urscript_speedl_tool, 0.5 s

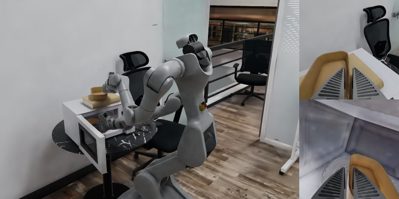R -415 863 1798, -79 34 51, 42 -29 86, 20. L -297 615 1862, -26 45 85, 96 15 22, 20. Base. Camera 963, 0 34 94, 100 0 0

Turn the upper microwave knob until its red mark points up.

speedl(in_tool([0.047, 0.006, -0.098, 0.00, 0.04, 0.11]), a=5) # right
rq_move(127) # right
speedl(in_tool([0.031, 0.001, -0.069, -0.01, 0.01, -0.01]), a=5) # left
rq_move(171) # left
set_base([0.000, 0.000, 0.000])
